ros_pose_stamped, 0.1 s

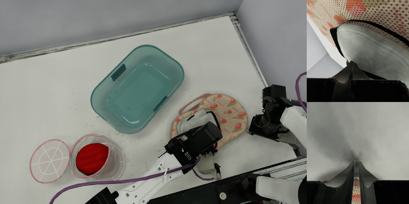R 189 -414 20, -20 -23 -95, -78 62 1, 9. L 241 -227 67, 17 -62 -77, 3 78 -63, 0. Camera 141 -3 792, 32 -8 -94, -25 -97 0
right_pose: {position: {x: 0.1889, y: -0.4138, z: 0.0202}, orientation: {x: 0.429, y: -0.890, z: 0.063, w: 0.142}}
right_gripper: {position: 0.0086}
left_pose: {position: {x: 0.2405, y: -0.2266, z: 0.0669}, orientation: {x: -0.016, y: 0.939, z: -0.331, w: 0.086}}
left_gripper: {position: 0.0000}

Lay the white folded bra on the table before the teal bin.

right_pose: {position: {x: 0.1891, y: -0.4134, z: 0.0200}, orientation: {x: 0.429, y: -0.890, z: 0.062, w: 0.142}}
right_gripper: {position: 0.0000}
left_pose: {position: {x: 0.2305, y: -0.2074, z: 0.0453}, orientation: {x: -0.020, y: 0.947, z: -0.311, w: 0.077}}
